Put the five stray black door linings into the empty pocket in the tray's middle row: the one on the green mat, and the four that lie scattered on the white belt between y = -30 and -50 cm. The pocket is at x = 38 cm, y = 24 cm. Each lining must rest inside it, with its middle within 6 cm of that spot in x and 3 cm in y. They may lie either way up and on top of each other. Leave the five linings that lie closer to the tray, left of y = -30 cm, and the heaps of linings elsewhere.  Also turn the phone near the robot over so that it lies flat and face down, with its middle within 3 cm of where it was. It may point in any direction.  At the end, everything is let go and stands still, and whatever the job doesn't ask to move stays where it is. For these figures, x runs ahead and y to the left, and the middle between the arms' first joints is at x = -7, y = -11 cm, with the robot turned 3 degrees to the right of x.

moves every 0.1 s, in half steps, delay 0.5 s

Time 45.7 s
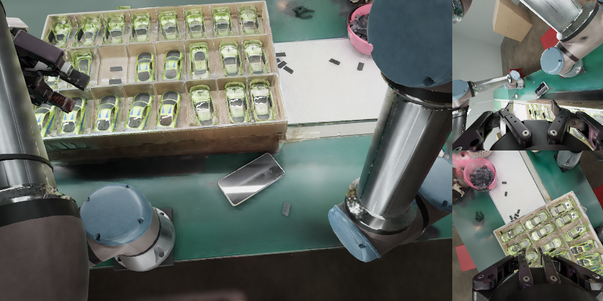C561 R503627431500600500461500408031 L445607332577562485439579512087

R698666538
R652628522
R693656509
R715670489
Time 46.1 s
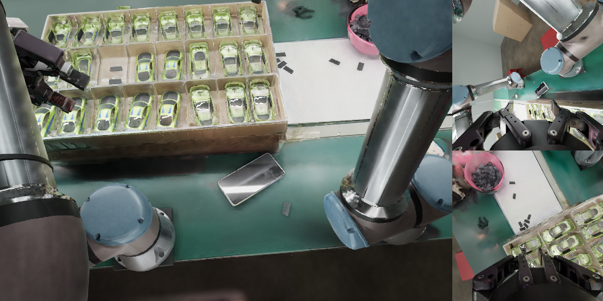C561 R522644443500600500461500408031 L445607332577562485439579512087

R677640486
R684644467
R673634453
R658622444
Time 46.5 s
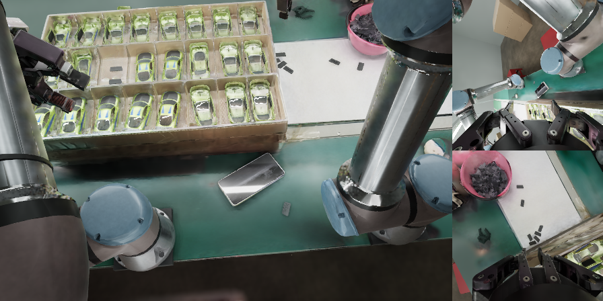C561 R543662448500600500461500408031 L445607332577562485439579512087

R625598448
R584568460
R549542474
R525524484
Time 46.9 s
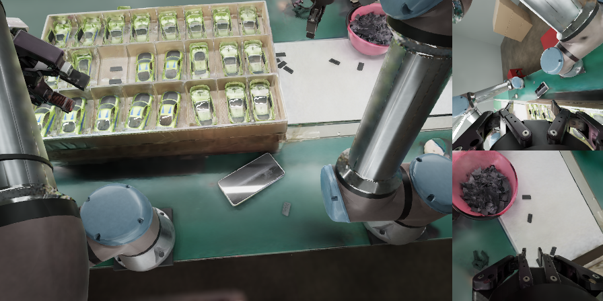C561 R566679447500600500461500408031 L445607332577562485439579512087

R512514492
R505508495
R501506496
hold
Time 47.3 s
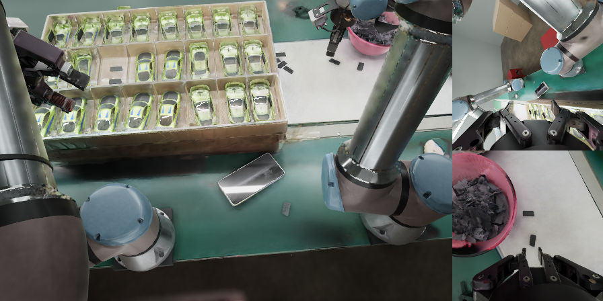C561 R582691442500600500461500408031 L445607332577562485439579512087

hold
hold
hold
hold
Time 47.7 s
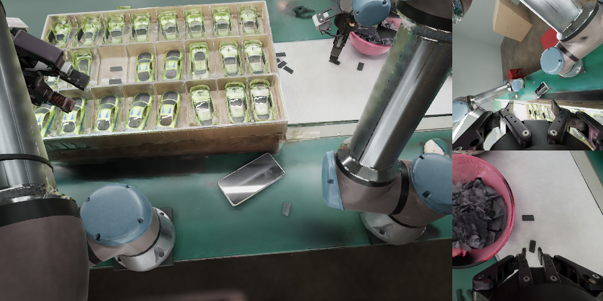C561 R584693440500600500462500408031 L445607332577562485439579512087

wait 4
R502506502
R500524500
R500532500
R500530500
R500524498
R500516498
R500510498
R500506498
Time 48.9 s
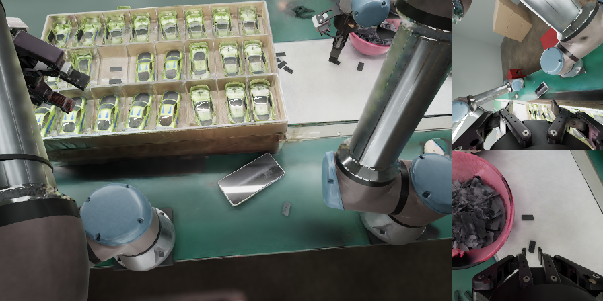C561 R584694440500600500462500408031 L445607332577562485439579512087

hold
hold
hold
hold
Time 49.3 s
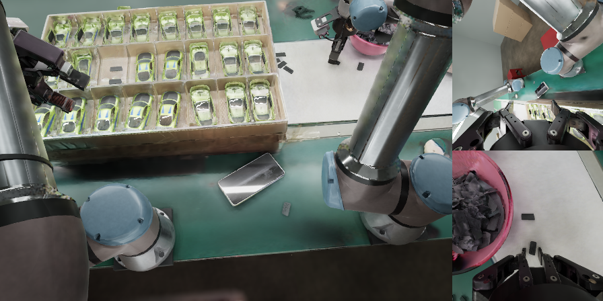C561 R584697440500600500462500408031 L445607332577562485439579512087

hold
hold
hold
hold
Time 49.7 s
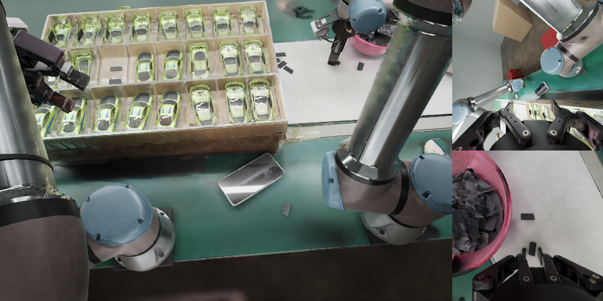C561 R584698440500600499462500408031 L445607332577562485439579512087

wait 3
R500502500
R500506500
R500506500
R500506500
R500506498
R500504498
R500504498500500500490
R500502498500500500490
R500502498500500500483
R498500500500500500483
R500500500500500500481
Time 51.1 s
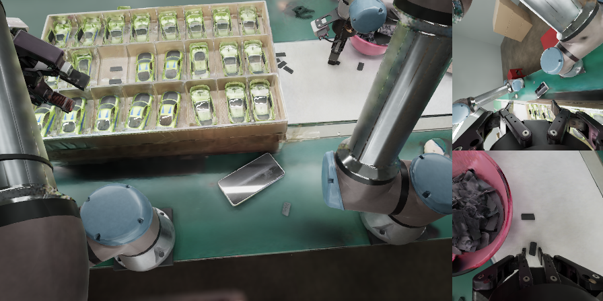C561 R584698440500600500462500408031 L445607332577562485439579512087

R500498500500500500486
R500500500500500500490
R498498500500500500492
R498494500500500500492
